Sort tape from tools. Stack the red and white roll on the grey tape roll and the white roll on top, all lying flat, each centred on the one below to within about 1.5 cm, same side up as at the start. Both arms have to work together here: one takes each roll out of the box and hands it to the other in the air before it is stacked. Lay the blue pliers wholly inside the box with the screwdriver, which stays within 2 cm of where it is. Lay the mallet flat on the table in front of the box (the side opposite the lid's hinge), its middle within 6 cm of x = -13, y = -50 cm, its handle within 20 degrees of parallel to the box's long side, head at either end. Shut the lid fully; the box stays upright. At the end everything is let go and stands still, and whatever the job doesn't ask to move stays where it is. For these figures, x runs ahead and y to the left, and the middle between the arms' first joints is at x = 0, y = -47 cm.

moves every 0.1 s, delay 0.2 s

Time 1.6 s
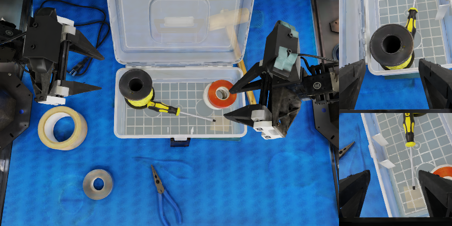C578 R532617284431572501528525593052 L466618299572570503494510401052

R494511505498515487494 L501504499492508512500
R495511505499515487494 L501502497491509511500
R495509506501515487495 L501501497490509509495
R496508507501516488500 L502499496489510508495
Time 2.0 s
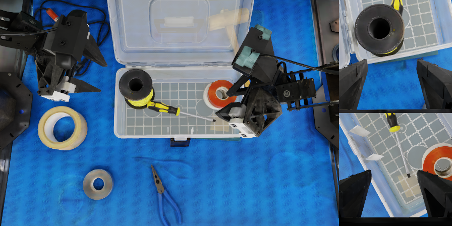C578 R530624285448585507549523584049 L465623299556582491483501402048

R497507508503516489500 L503495496488510507495
R497506508504517490500 L503493496487510505500
R497505508505517490500 L503491496486511503500
R497504508505517491500 L503489496486511502500
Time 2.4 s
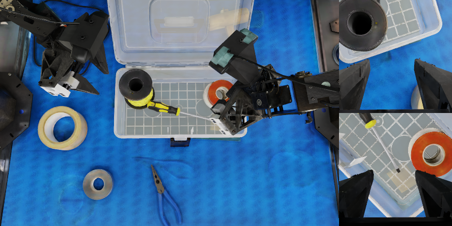C578 R530630287466593516569512571045 L464626297542587473470485406042

R498503509507517491494 L504486497486511501500
R498502509508518492494 L505484497485511499500
R498501509509518493500 L505483499485510497500
R498500509510517494500 L505482501485510496500
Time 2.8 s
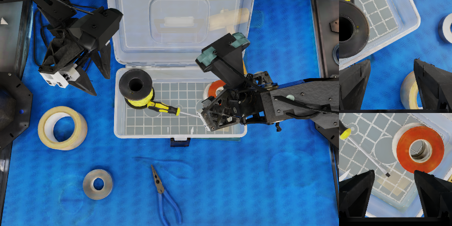C578 R530636290488595528586496551041 L464624295530582451456466417041

R498497506507510497500 L504484501490506496500
R497495505508510498500 L503485501492504496500
R498495506509513498500 L504484501493504495500
R498495505508510498500 L503486502494503496500
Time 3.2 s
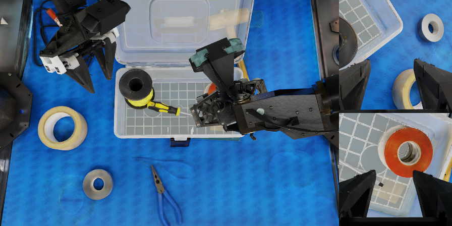C578 R531638292502593537593484533039 L465622295524573436447455428041

R498495506510511498500 L503489502497501496500
R498494507512514498500 L503490502499500497500
R499494506512514498500 L502490501499500497500
R498493505511511499500 L502491501
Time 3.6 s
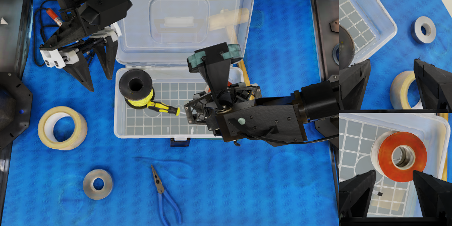C578 R531640294514588545596477516039 L465621295523569431444452433041

R498492503507506500500 L502491501
R497491503504502501500 L502492501
R497489502502500502500 L501494501
R497490502502500502500 L500495500
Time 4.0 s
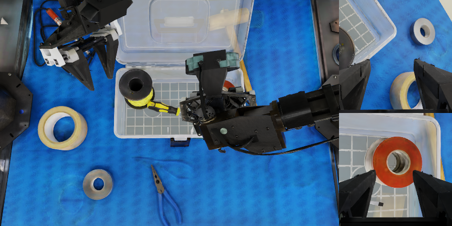C578 R531641295523583551596473502039 L466620295523568431443452433041

R497490502502500503500 L500497500
R497490502502500503500
R498491501
R498492500
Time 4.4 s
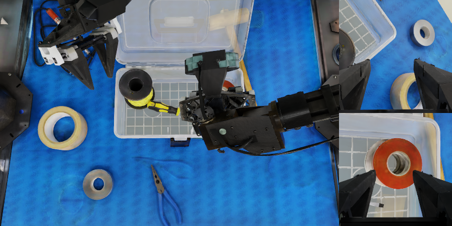C578 R531641295523582552596472501039 L466619295524568431443452433041

R499494500
R499496500
R499497500
hold
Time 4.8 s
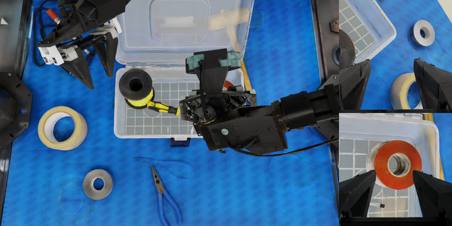C578 R531639295521582553597474501039 L466618295525568431443453433041

hold
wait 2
R500508505
R499516509
R500524514
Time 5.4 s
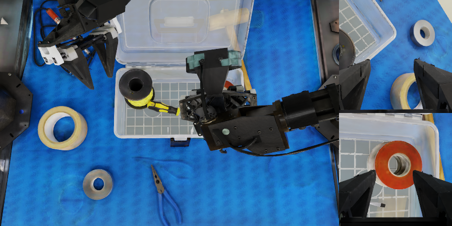C578 R530639295521582553597475501039 L466618295525568431443453433041

R503529516500501497500
R504527515500502496500
R505525511500501496500
R506524507500501497500
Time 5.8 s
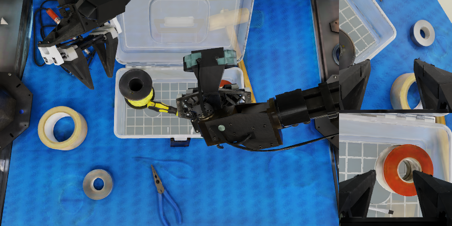C578 R528643297518583553597477503039 L466618295525568431443453433041

R507522505500501497500
R507517504501501497500
R507516505501501497500
R507516504500501497500
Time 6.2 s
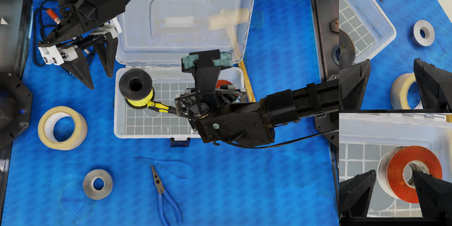C578 R528648299518583553597477502039 L466618295525568431443453433041

R507517504500501496500
R507517504500500496500
R507518504500501497500
R508515504500501497500
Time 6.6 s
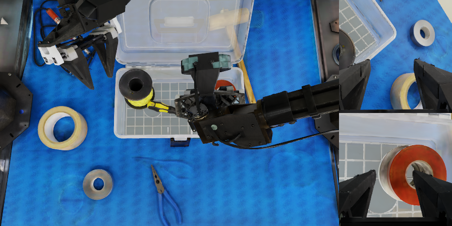C578 R528651299518583553597477502039 L466618295525568431443453433041

R508512505501501496500
R508509505501501496500
R508509504500501497500
R507508504500501497500
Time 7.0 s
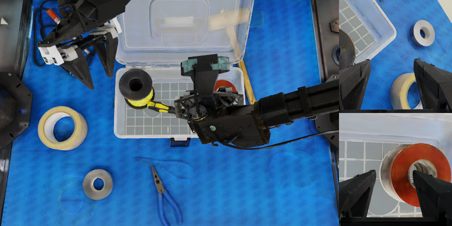C578 R528653299518583553597477502039 L466618295525568431443453433041

R507508504500501497500
R506507504
R504504503
R502502501
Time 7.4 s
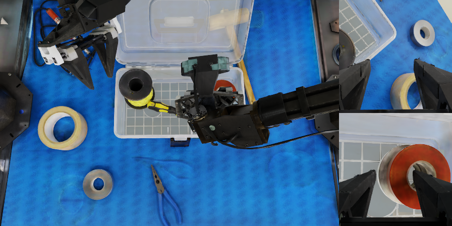C578 R528654299519583553597476502039 L466618295525568431443453433041

hold
hold
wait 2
R500500500500500500461
R500500500500499500461
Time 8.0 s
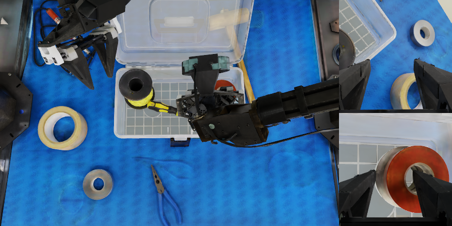C578 R529655300521582553597475501039 L466618295525568431443453433041

R500500500500499500476
R500500500500500500476
R500500500500500500476
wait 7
R497493498
R495485496
R491472493500499500490
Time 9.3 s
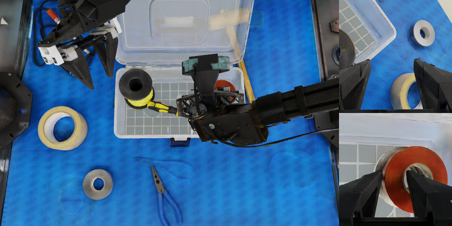C578 R530655300521582553597475501025 L466618295525568431443453433041

R486460492500498501490
R486460491500497503490
R484458488500495504490
R482456486500492504490
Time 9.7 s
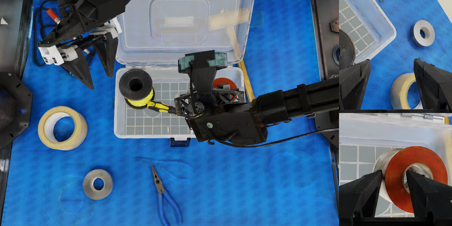C578 R529648299524581553596471502025 L466618295525568431443453433041

R482459486500492504490
R478466482500488504490 L508500498
R473471478500483503490 L517500497
R469474473500479504490 L528501495
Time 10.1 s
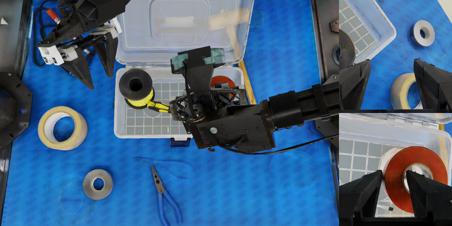C578 R525639297520582554595471508025 L466618295525568431443453433041

R468477471500478504490 L536502493
R468480470499478504490 L540502493
R468481471499478504490 L541502492
R468482471500478504490 L541503492
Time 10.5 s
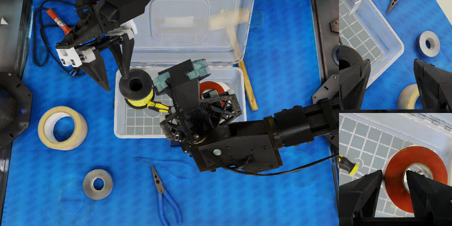C578 R516632288505582557590472533025 L476617294525568431442453433041

R470484472500479503490 L539502493
R477487479500485503490 L527502496
R480487481500487503490 L523501496
R481487483500488503490 L522501496
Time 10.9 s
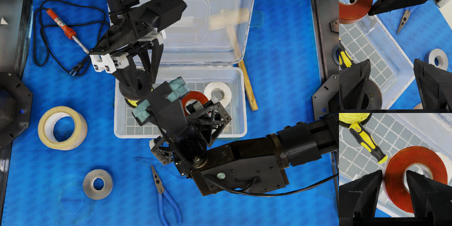C578 R508629280490582556579473554025 L489618291525568431442453433041

R481487483500488503490 L521501496
R483488483499490503490 L518502496
R487489487499493503490 L512501497
R489489488499494503490 L510501498
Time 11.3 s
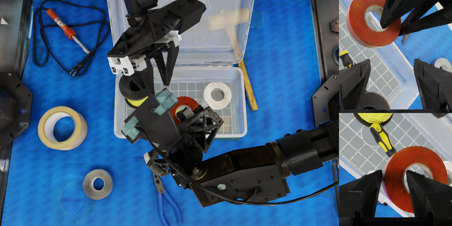C578 R503627276483582554571472564025 L496618290525568431442453433041

R489490488500494503490 L510501498
R489490488500494503490 L510502498
R489490488500494503490 L510501498
R489489489499494503490 L510501497
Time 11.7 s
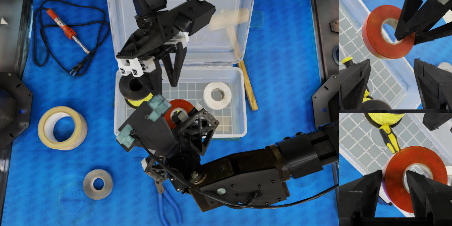C578 R501626274480583553567472569025 L500618290525568431442453433041

R489490489499495503490 L508501498
R491490490499497503490 L505501498
R494491491499498503490 L503500499
R495491492499498503490 L502500499
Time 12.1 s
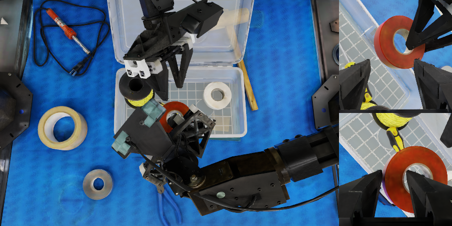C578 R499626273477583552564472572025 L502618289525568431442453433041

R495491493499498503490 L502501499
R495491493499498503490 L501501499
R495491493500499503490
R496492494500499503490
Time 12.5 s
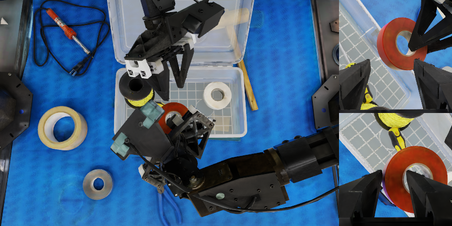C578 R499626272477583551563473573025 L503618289525568431442453433041

R498495497
R499496499
R499497501
R499497501
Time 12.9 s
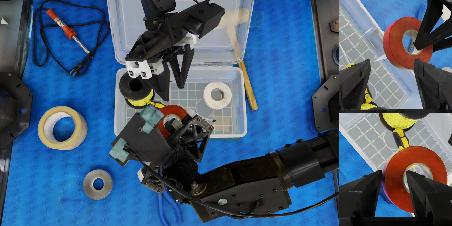C578 R498624271475582551562474574025 L503618289525568431442453433041

R500497501
R500497500
L506503492
L511506482
L514507477
L512507477
L510505484
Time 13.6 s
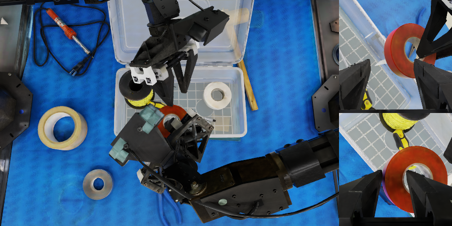C578 R498624271474582551563474573025 L505619287525568431443453433041

L505507491
L501508496
L499509497
L497508498
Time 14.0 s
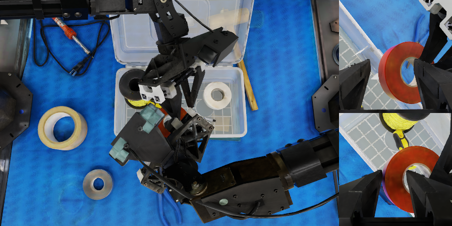C578 R498624271474582551563474573025 L508622280524568431442453433041

L496509498
L496510497
L496511497
L496511497
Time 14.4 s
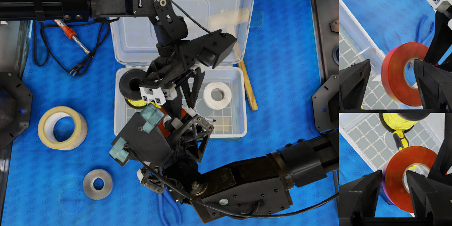C578 R498624271474582551563474573025 L509623280525568431443453433041

L496508498
L496506499
L497504499
L497503499
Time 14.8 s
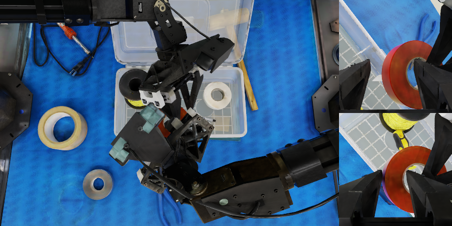C578 R498624271474582551563474573025 L508626279525568431443453433041

L497503499
L497503499
L498502500
hold
hold
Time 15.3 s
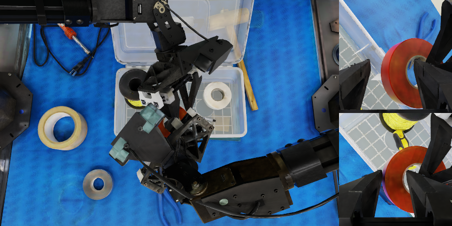C578 R498624271474582551563474573025 L507627279525568431443453433041

hold
L500500500501500500460
L500500500501500500460
L500500501501500500470
L500500502501500500470
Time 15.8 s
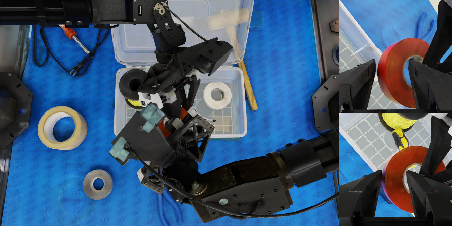C578 R498624271475582551563474573025 L507627278524567430442452434030

L500500502501499500470
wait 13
R500500501500500500516 L500499502
R500501501500500500516
R499500500500500500513
R503502499 L500498500
R503503499 L501497500
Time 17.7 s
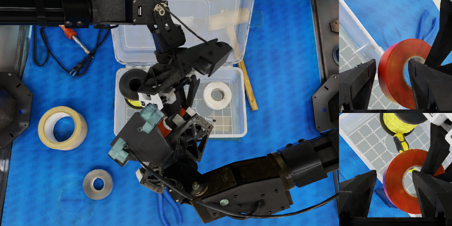C578 R497623271473581552563474574039 L507627278524569431443453433029

R502503499 L501497500
R502502499 L501497500
R500494499 L500497500
R498486497 L500497500
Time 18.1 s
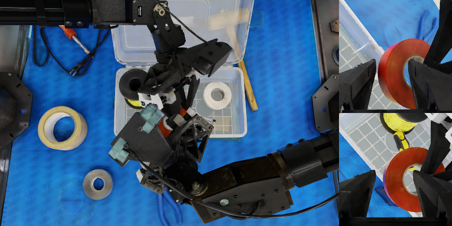C578 R498623271473582551563475574040 L507627278524569431443453433029

R502481495 L500498500
R507480493 L500498501
R521486490500501500500 L500498501
R532491487499502500500
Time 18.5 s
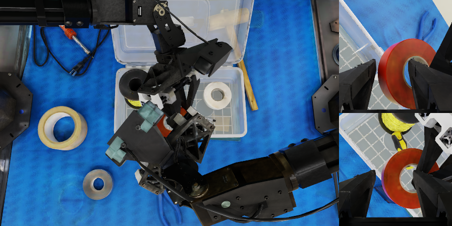C578 R498619270475582551563474573040 L507627278524568431443453433029

R534498489500503500500
R530511504500509499500 L488499507
R526520519501516499500 L476499515500499500490
R522524527501519498500 L465500513500498499490
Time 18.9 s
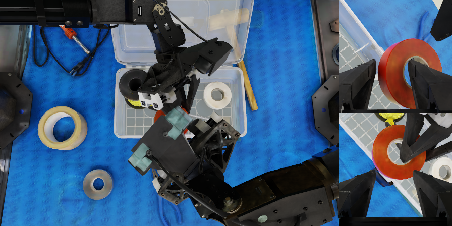C578 R507615267475582551566476571040 L507627279525568431443453433029

R519524529501520498500 L460503508500497500490
R516521526501517498500 L464504501500497500490
R516521523501515497500 L467506490500497500490
R515521522501515497500 L467509482500497500490
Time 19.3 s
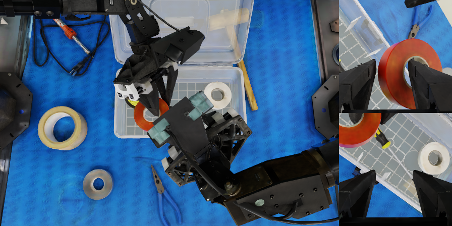C578 R514621274486583555580477556040 L495627283527568432445453431029

R516523523501516497500 L466511475500497500490
R513520518501512497500 L476509480
R513521517501511497500 L476510478500499501490
R514523519501513496500 L472513477500498501490
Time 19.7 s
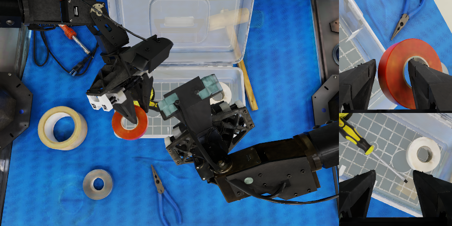C578 R517624280494583556588478543040 L485628279531568433448453428029

R516526522501515496500 L467513474501497501490
R514523519501512496500 L476511479
R514523518502512496500 L476514479500499501490
R515524518501513496500 L472518478500497502490
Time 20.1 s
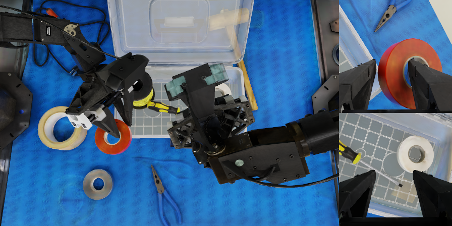C578 R520628285502583555593478530040 L476630272534568435451454426029

R517527521501515495500 L468521475500497502490
R514522518501511495500 L476517481
R513520516501510496500 L476519482500499502490
R513519513501509496500 L475522482500498502490
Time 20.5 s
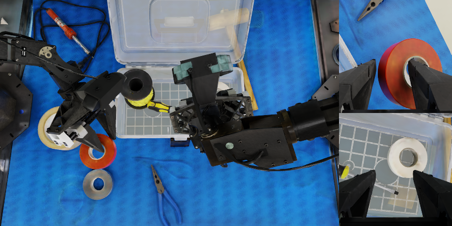C578 R523633291511583554597478514040 L467633264538567436454454424029

R512519511501508496500 L474523480500498502490
R511518511501507496500 L477521483
R510516509501505496500 L483517488501499503490
R508514505501503496500 L485516491501499503490
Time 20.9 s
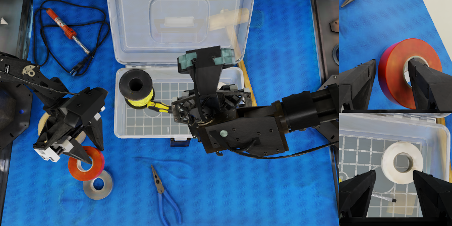C578 R525635294515583553597478506040 L460637259540567437457454423029

R507513503501502496500 L486515491
R507512503501502495500 L487514491
R507512503501501495500 L488513492
R507511503501501496500 L488513494501501503490
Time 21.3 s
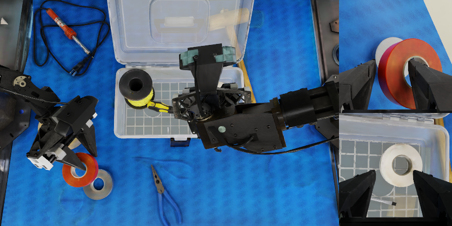C578 R526636295517583553598478503040 L456640255542567439459454421029

R505508503500501497500 L489513494
R503505502 L489513493501501503490
R502503501 L489513494
L491511495
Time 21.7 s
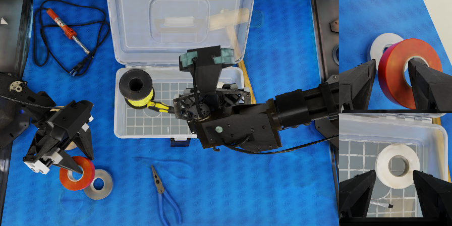C578 R527639296520583553597475502040 L454642253543567439460454421029

L493510497
L494509498501502502490
L494509498501502503490
L494509498501502503490
